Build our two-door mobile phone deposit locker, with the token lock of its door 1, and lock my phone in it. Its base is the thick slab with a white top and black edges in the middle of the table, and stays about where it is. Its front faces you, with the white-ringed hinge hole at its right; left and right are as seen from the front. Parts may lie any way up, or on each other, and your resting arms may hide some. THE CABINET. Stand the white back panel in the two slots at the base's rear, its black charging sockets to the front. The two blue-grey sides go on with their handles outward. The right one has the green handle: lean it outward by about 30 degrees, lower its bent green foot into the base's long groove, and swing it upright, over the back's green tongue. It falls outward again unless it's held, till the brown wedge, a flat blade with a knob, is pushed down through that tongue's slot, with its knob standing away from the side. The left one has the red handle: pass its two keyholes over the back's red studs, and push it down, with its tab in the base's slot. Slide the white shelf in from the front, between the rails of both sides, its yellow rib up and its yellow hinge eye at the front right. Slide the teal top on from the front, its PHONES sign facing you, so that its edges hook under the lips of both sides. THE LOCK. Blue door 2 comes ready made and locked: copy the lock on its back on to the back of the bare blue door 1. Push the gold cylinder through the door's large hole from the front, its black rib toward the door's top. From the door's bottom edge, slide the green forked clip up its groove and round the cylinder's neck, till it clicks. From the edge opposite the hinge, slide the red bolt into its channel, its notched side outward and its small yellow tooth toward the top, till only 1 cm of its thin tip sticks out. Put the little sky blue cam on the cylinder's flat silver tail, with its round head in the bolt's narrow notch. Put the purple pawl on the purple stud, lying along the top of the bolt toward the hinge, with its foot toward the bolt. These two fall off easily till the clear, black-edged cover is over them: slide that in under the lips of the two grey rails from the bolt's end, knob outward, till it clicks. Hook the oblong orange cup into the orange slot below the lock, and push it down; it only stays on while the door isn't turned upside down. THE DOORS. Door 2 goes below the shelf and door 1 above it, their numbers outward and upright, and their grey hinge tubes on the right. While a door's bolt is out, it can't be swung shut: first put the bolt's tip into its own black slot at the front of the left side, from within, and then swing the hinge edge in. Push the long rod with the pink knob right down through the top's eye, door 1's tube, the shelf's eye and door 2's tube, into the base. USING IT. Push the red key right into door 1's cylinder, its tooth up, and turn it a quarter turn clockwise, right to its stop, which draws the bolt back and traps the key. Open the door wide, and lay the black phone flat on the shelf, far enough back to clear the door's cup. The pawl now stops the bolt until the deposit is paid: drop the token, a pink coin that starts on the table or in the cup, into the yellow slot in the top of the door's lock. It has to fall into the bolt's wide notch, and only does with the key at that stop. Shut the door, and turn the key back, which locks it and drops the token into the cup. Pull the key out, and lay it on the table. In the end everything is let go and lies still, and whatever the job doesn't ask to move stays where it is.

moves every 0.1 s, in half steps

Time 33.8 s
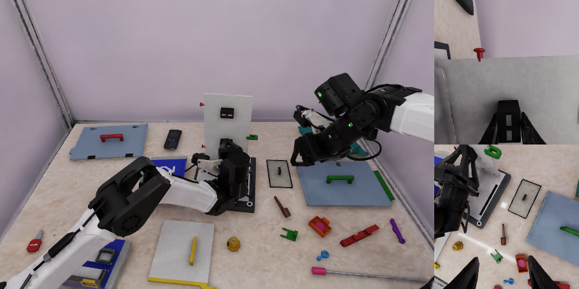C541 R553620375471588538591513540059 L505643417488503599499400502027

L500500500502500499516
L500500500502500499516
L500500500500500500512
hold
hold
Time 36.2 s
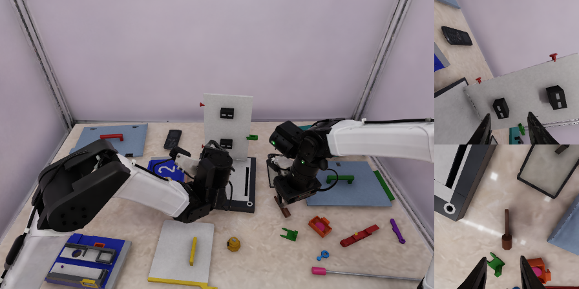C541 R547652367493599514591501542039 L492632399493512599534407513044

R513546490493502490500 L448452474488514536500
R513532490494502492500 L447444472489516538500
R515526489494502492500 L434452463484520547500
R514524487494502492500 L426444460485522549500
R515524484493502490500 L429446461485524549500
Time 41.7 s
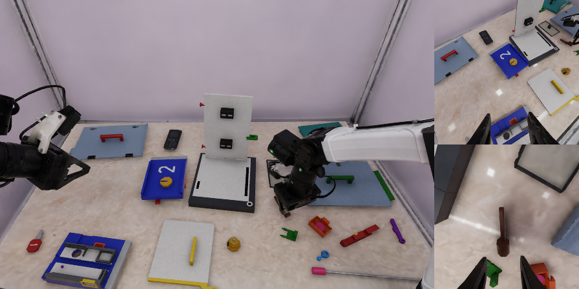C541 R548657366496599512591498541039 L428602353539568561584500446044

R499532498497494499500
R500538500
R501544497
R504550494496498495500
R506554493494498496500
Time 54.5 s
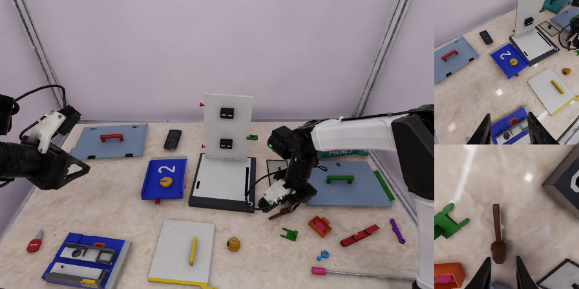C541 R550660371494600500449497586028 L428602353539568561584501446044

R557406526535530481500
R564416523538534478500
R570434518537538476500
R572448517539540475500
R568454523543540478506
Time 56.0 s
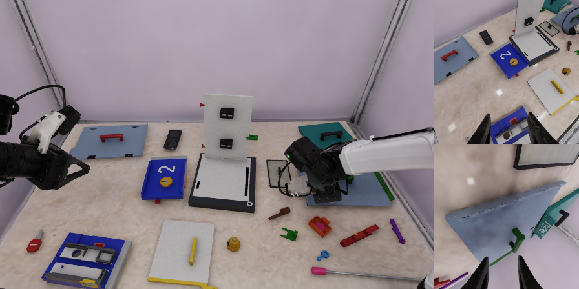C541 R579652382542573554490444582033 L428602353539568561584501446044

R543478544549530497500
R537480542541524498500
R531482534530520499500
R528488527520514500500
R523488525514510498500
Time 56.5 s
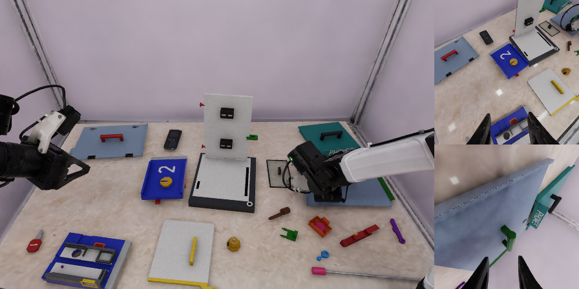C541 R582653387547563562497431573033 L428602353539568561584501446044

R524492522510508498500
R525496519507506497500
R524498518505506496500
R524498518505504496500
R518496516505504496500
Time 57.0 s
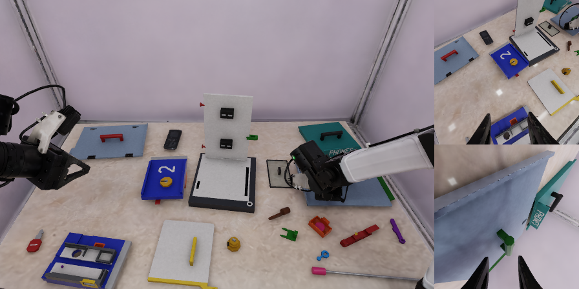C541 R585655389548562562499429571033 L428602353539568561584501446044

R516490510505502496500
R512488507
R511488506
R511486506
R511486506
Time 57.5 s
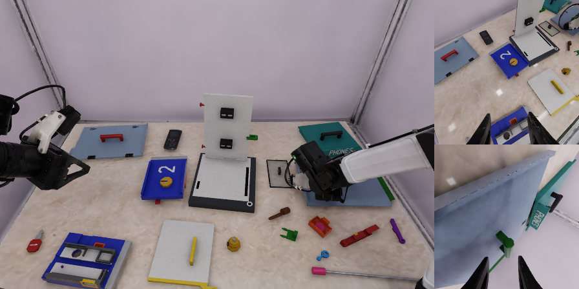C541 R585655390548561563499429571033 L428602353539568561584501446044

R511486506
R509486505
R504488505
R502490504
R499490503
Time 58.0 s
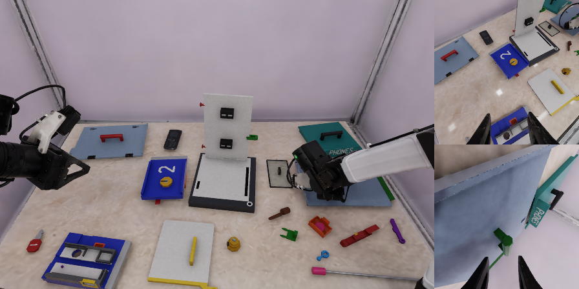C541 R587654390550560562498429570034 L428602353539568561584501446044

R497492504
R497492504
R497492504
R497492504
R497492504
R497492504
R497494504
R497494504
R496496502
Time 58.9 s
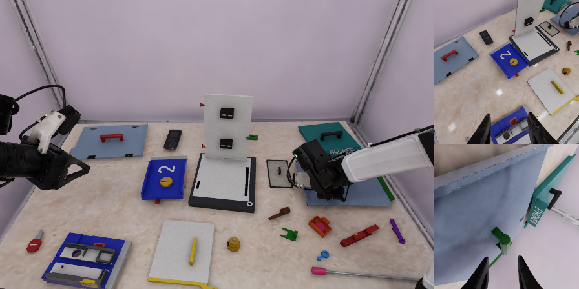C541 R587654391550560563498428570034 L428602353539568561584501446044

R498498501
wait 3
R505508506
R512512512
R513514514
R512518516
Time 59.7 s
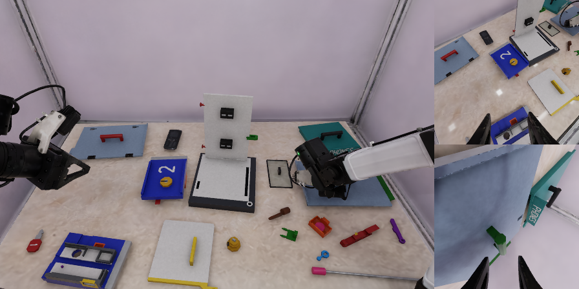C541 R588653392551559563499428569034 L428602353539568561584501446044

R507524514
R504528514
R504534514
R505540511
R505542511494498501500
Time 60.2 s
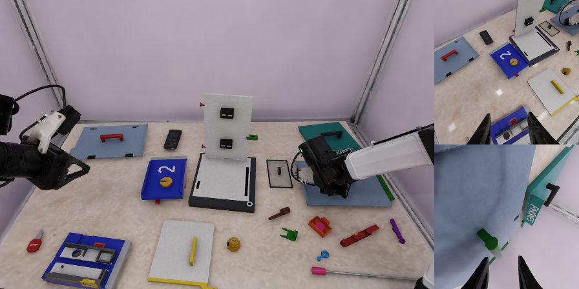C541 R590653394552558563499426568034 L428602353539568561584501446044

R502540508495498503500
R498536505495496503500
R495530504495496503500
R495530503495496503500
R496530500495496503500
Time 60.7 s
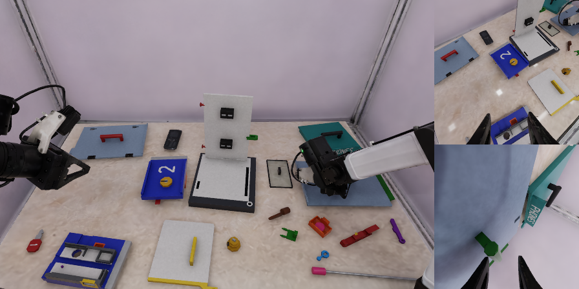C541 R591654395552557563499426568034 L428602353539568561584501446044

R496530500495496503500
R496528500495498503500
R496520497
R498512496
R501504497
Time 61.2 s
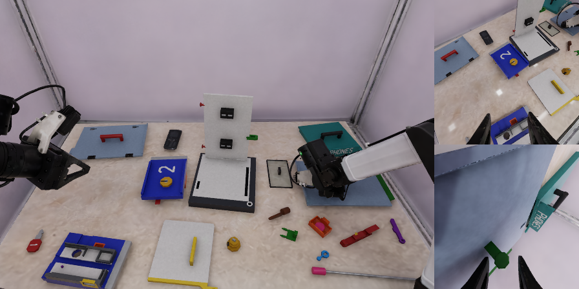C541 R590658396550560562499428570034 L428602353539568561584501446044

hold
hold
R503500496
R503500496
R503500496
R503500496
R503500496
R503500496
R503500496
R503500496
R503500496
R503500496
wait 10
R500498500500500500466
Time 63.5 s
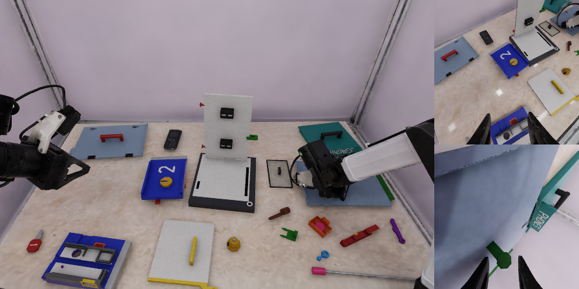C541 R590658395550560562499429570026 L428602353539568561584501446044

R500498500500500500466
R500498500500500500481
R498500501500498500487
R496500502501498502487
R496500502501498502487
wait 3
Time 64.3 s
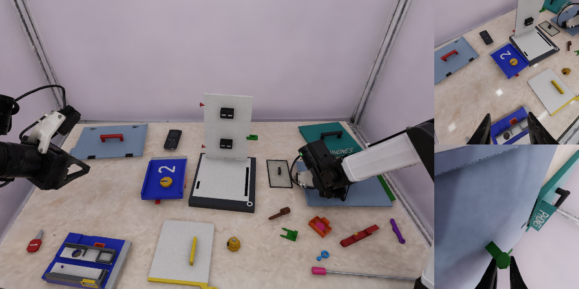C541 R591658395551560562499428570013 L428602353539568561584501446044

hold
hold
hold
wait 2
R498474501 L527508505500496504486
R498448501 L553516510502494508486
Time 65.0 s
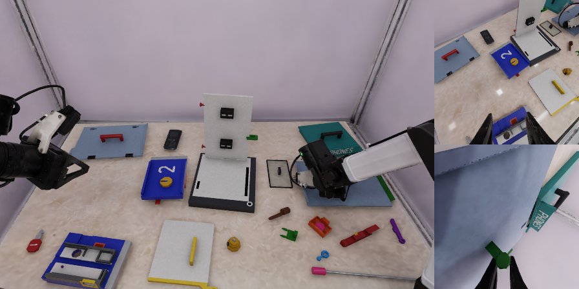C541 R590657395550560562499429570014 L429602353538569561584501446035

R500428500 L577518517504490509491
R502416504 L582516530511480508500
R500412509 L575518542512470507500
R499432512 L546514538513470505500
R495438509504504503490 L546508538516468501500
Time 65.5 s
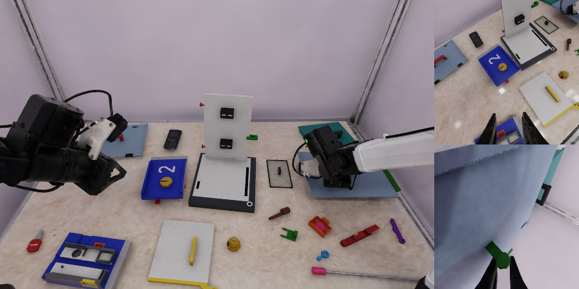C541 R590646394548561563500428570014 L446606354533571562584508447030

R490440507507504510490 L550500536519468498500
R486432507512504516490 L572500535522470499500
R485434511514506516490 L562500528519476498500
R482436513516506521490 L561490531522474494500
R477444513516506525490 L564474534526474490500
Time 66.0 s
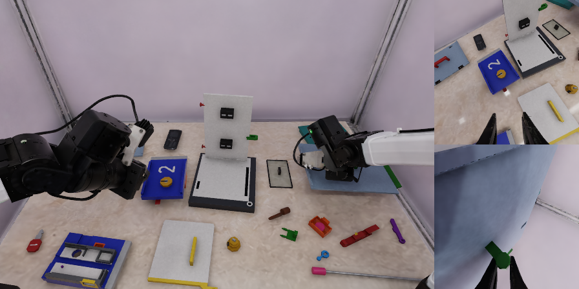C541 R589639394544563564506427568014 L458610357524568569589514456030

R474446510518506529490 L583472532530474488500
R476450511516506525490 L572476526526480490500
R475446514519508526490 L567476526525478488500
R475446514518508529490 L566474529526476485500
R473442513520508533490 L584472529528476485500
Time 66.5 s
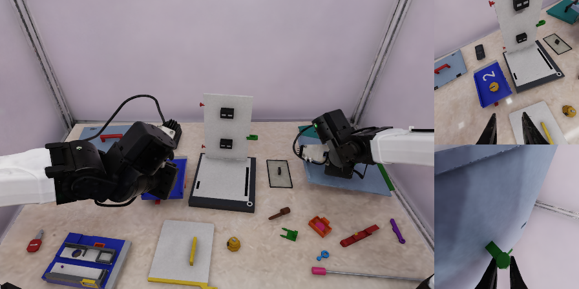C541 R586635393537565567518425564014 L472611360518560577592516465030

R475444514520506528490 L572478521525482486500
R475442512521506530490 L569482521525482486500
R473444513520506533490 L569480521526480485500
R470444512519506535490 L585478522527480483500
R475450512516506530490 L571482515525484486500
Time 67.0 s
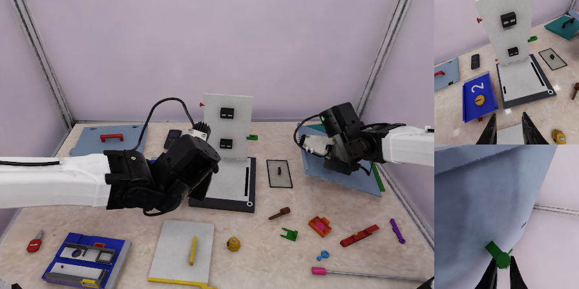C541 R583630393527565571531425558014 L488614363515552584595516473030

R472450511516506530490 L569484514524482484500
R472450511517506532490 L569482516525482482500
R469444510520504537490 L585480517527480478500
R472448511517504532490 L569484512523484483500
R471448509518504534490 L568486508523484483500
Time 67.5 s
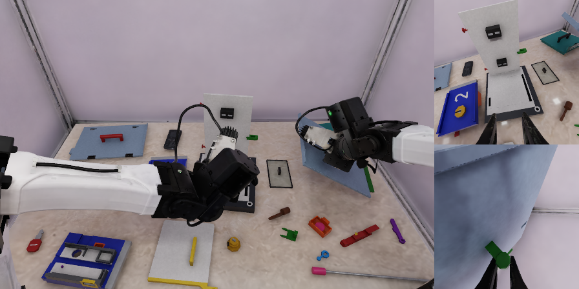C541 R580625392518565574543427553014 L502616366513543589597513480030

R469452510517504536490 L570480507523484478500
R468452511518504538490 L579476507526484475500
R462448509519504546490 L576482502524486476500
R457444507521504554490 L565486498521486479500
R452448507521502559490 L540480497517488483500
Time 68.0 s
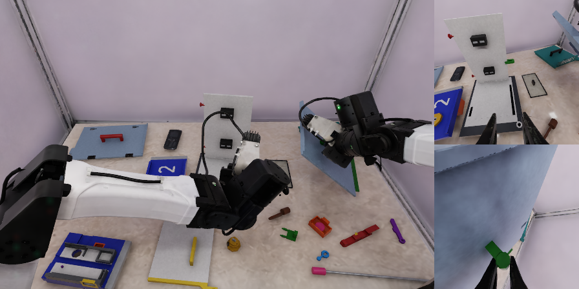C541 R576619391505563578559435548014 L516617368512533594599505486030

R450452506518500562490 L521474497513490485500
R445458506516500563490 L504476494509490491500
R444458508516498563490 L501478493507492492500
R445460510515498566490 L501482493506494495500
R446458512515496566490 L500488491505494497500
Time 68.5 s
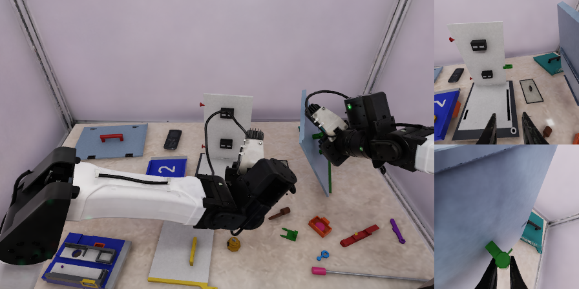C541 R568616389485557581576454546014 L517615368511530595599501489030

R445456515515496566490 L500492491505496497500
R444454517515494566490 L502494495
R441456516514492568490
R442456518514490568490
R442458518513488569490 L499504503
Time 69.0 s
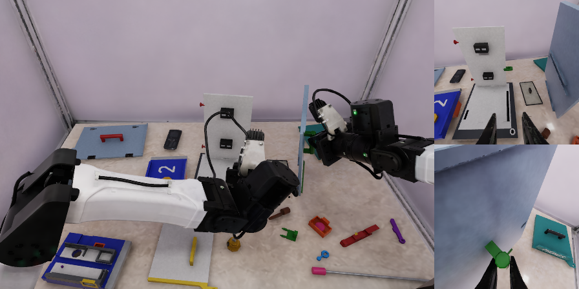C541 R561615389466547581586480547014 L517614367510527596600499490030

R441458521513486569490 L500504500
R440464522512484567490 L500504500
R440474522509482566490 L500504500
R441488521506480565490 L500504500
R443492520506480564490 L500504500
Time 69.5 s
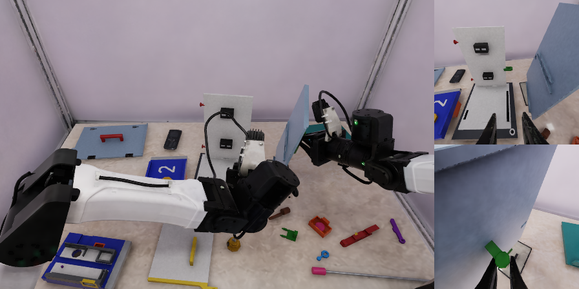C541 R554617391447533578584510553014 L517614367510527596600499490030

R449494517506478564490 L500504500
R453494513507478561490 L500504500
R463498511510482549490
R473498508511486537490
R479494508513490527490
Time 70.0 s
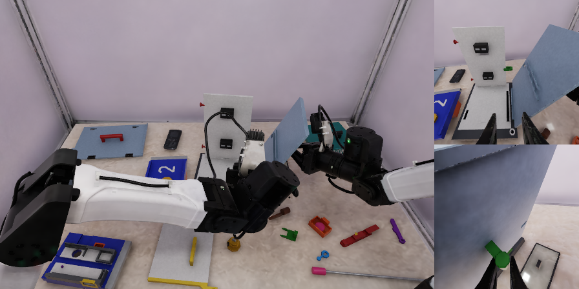C541 R548625392435521573575532558014 L517614367510527596600499490030

R484488508515492522490
R488490508512494516490
R490494507510496513490
R493498508509496509490
R494502507508498507490
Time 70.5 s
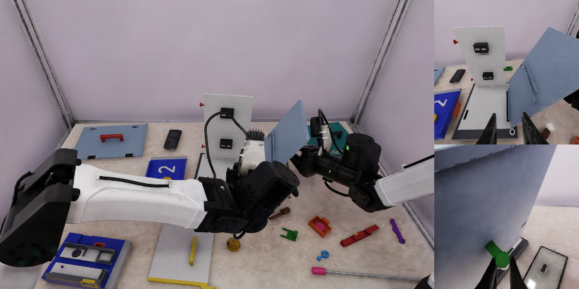C541 R547627392432516572572534560014 L517614367510527596600499490030

R494506507508498507490
R494506507507498506490
R494500507505498506490
R494496507505498506490
R495496504504498505490
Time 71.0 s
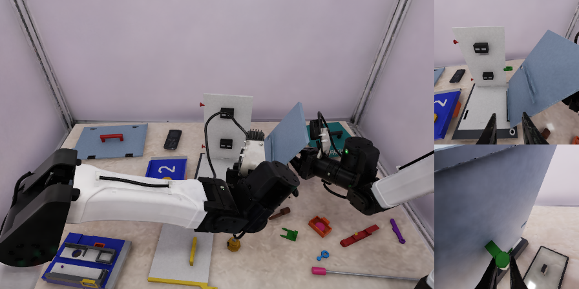C541 R547628392432514572572534561014 L517614367510527596600499490030

R495496504504498505490
R495496504503498505490
R495494504504498505490
R495494504
R497494504
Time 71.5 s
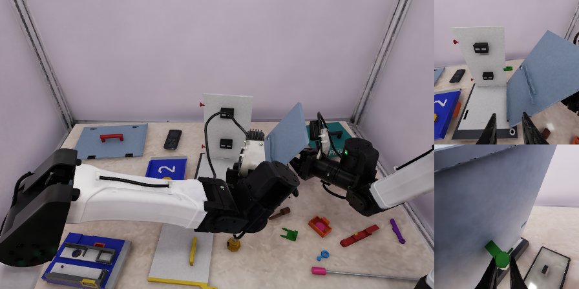C541 R547629393431513572571534562014 L517614367510527596600499490030

R497492504
R499494503
R499496503
R499496503
hold
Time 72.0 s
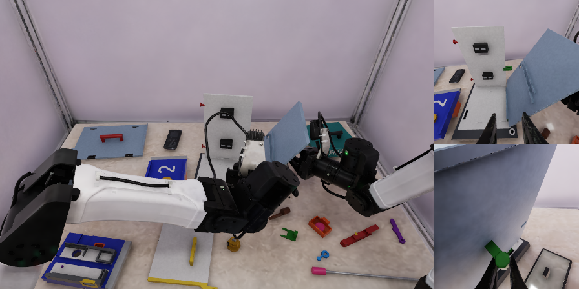C541 R547628393431512571570534562014 L517614367510527596599499490030

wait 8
R497498504
R495496504
R495496504
R496498502
hold
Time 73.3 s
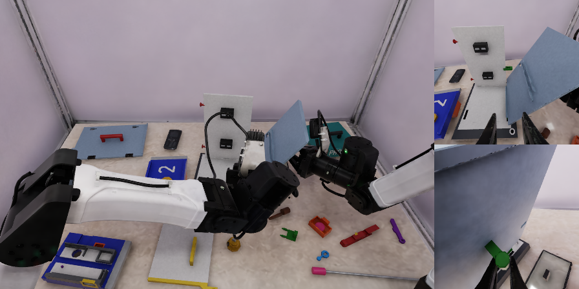C541 R546627393431511571570534562014 L517614367510527596599499490030

hold
hold
hold
hold
hold
hold
hold
R499500498
R500500496
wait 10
R501508497
R501516497
R503522496
R503528496500502500490
R501530497
R502530499
R500528500
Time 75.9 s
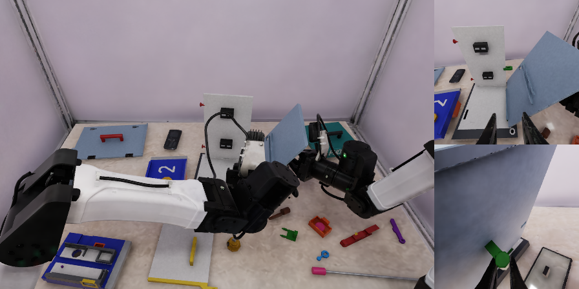C541 R546630393431512572571534562014 L517614367510527596599499490030

R500526500
R500528500
R502526499
R502518499
R502514499
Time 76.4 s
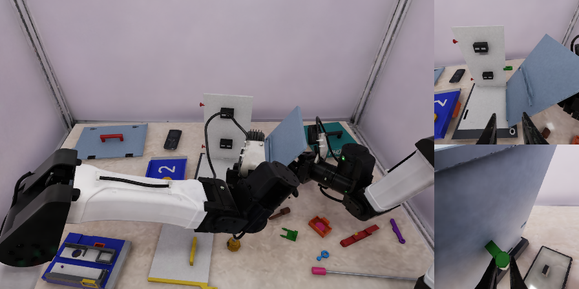C541 R546632393432511572571534562014 L517614367510527596599499490030

R502514499
R502514499
R502516499
R502516499
R502512499
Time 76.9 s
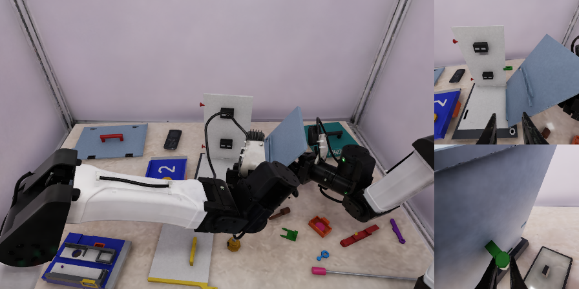C541 R546632393431510572571533562014 L517614367510527596599499490030

R502512499
R500510500
R500510500
R500510500
R500510500
R500510500
R500510500
R500510500
R500510500
R500510500
R500510500
R494506501494500492490
R487502501494500483490
R478496501492502473490
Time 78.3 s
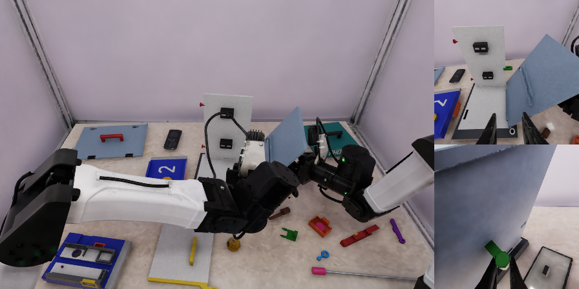C541 R546632393431511572571533562014 L517614367510527596599499490030

R471490505493502466490
R469492504491504462490
R469488504493502461490
R468490502494502463490
R470492503494502463490
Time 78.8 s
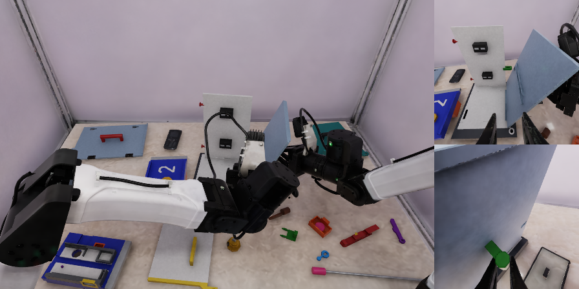C541 R540629394435526572576522561014 L517614367510527596599499490030

R471492500495502465490
R473494499494502468490
R475494498495502469490
R478496499495502471490
R479496499494502474490
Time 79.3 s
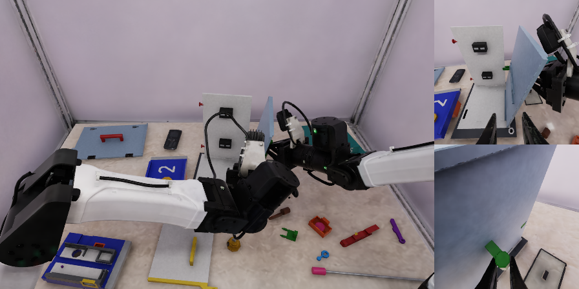C541 R534626395441537571579510560014 L517614367510527596599499490030

R481498498495502476490
R488500497496500482490
R489502496497500484490
R488500497497500484490
R489500496497500484490
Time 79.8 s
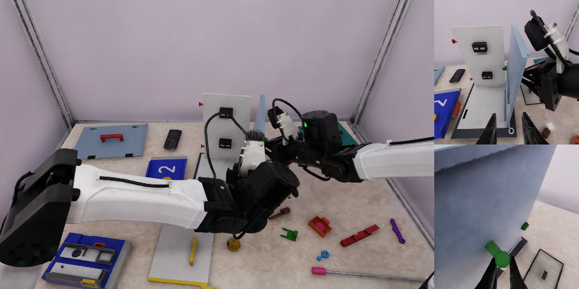C541 R531625395444543571580504560014 L517614367510527596599499490030

R488500497497500484490
R488500497497500484490
R489500496498500486490
R492502497497500488490
R498502496498500492490
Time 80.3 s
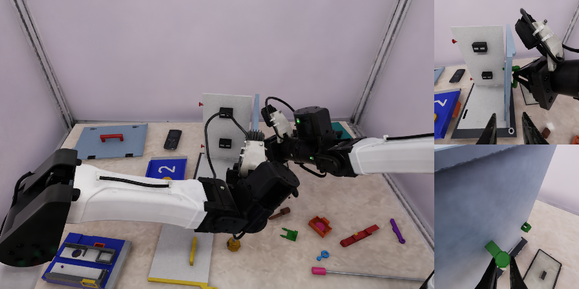C541 R529625395447546571580500560014 L517614367510527596599499490030

R498502496499500494490
R500504496
R500502496
R500504496
R500504496
R501504497
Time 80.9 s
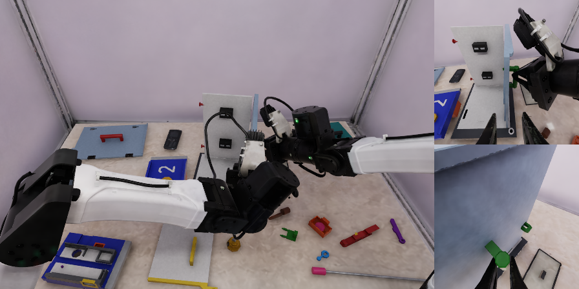C541 R529625395447547571580499560014 L517614367510527596599499490030

R501504497
R503504496
R504504498
R504504498
R504504498
R499500498498500496490
R496498500499500494490
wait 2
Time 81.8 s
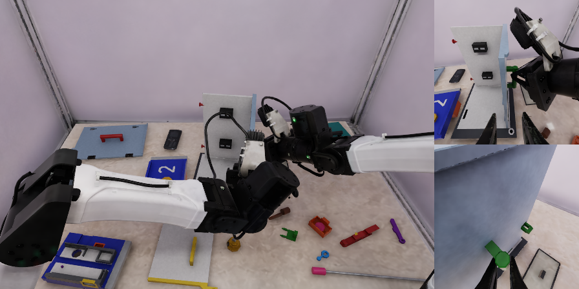C541 R528624395448548571580498560014 L517614367510527596599499490030

hold
hold
hold
L495504518
L494508534
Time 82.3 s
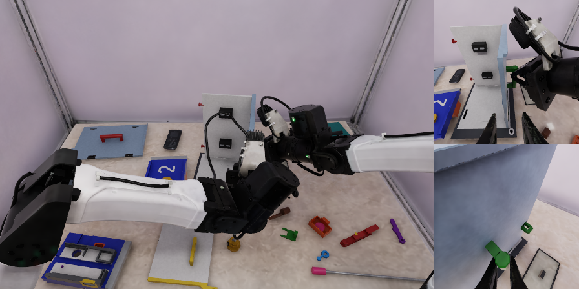C541 R528624395449548571580497560014 L517614367510528596599500490030

L496508533
L497508541
L499506540
L502504532
L504504531
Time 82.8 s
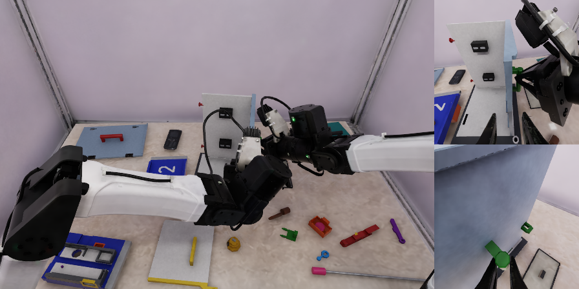C541 R528624395449548571580497560014 L516617373509528595600501491030

L506500528
L507500525
L507498525
L508492527502502495500
L508488527504502494500
